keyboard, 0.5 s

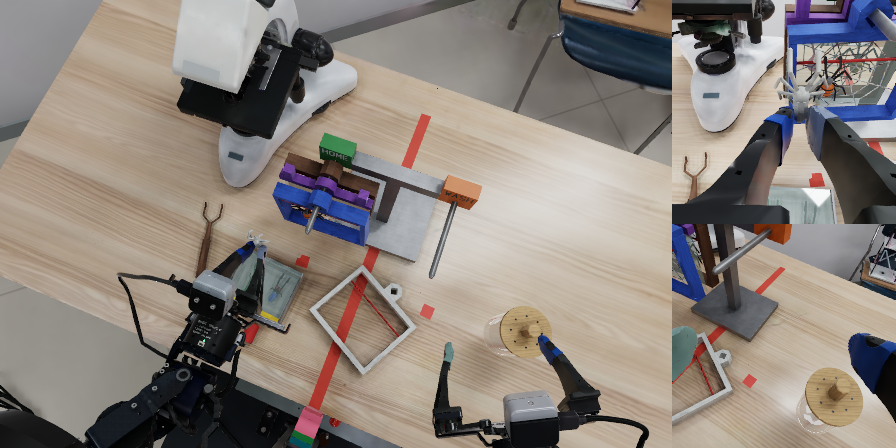R 185 594 16, -7 32 95, 99 -12 11, 99. L -103 651 145, 39 15 91, 92 -3 -39, 9. Camera 820, 0 96 26, 100 0 0

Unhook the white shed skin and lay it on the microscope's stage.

R> x1 L> a11 r30 w104 k12 q2 j6 x2
